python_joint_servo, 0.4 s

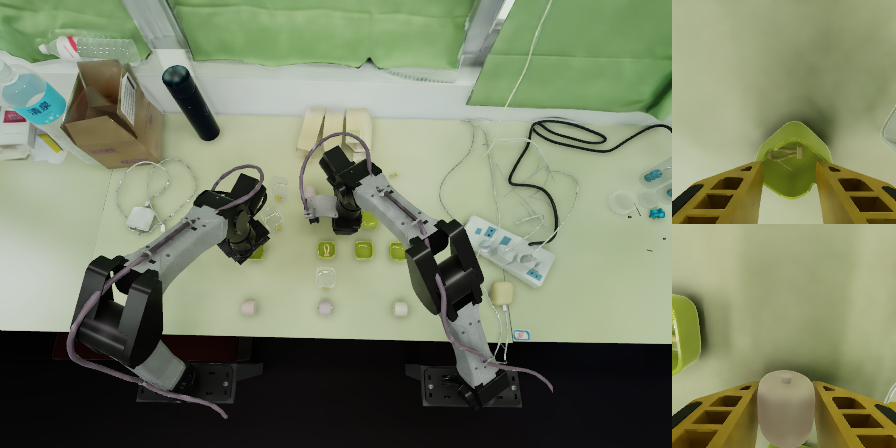R joints 33 136 108 -58 -10 -59, 378 -25 20, -3 18 -98, 100 6 -2, 30. L joints -21 107 68 -51 1 -67, 301 190 35, -1 0 -100, 71 -71 -1, 32. Camera 70 -26 903, 32 1 -95, 1 -100 -1
right.servo_j([0.583, 2.369, 1.888, -1.018, -0.166, -1.033])
right.gripper.move(0.030)
left.servo_j([-0.373, 1.871, 1.188, -0.898, 0.010, -1.161])
left.gripper.move(0.032)

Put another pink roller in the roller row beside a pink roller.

right.servo_j([0.608, 2.160, 1.744, -1.022, -0.163, -0.995])
right.gripper.move(0.018)
left.gripper.move(0.031)
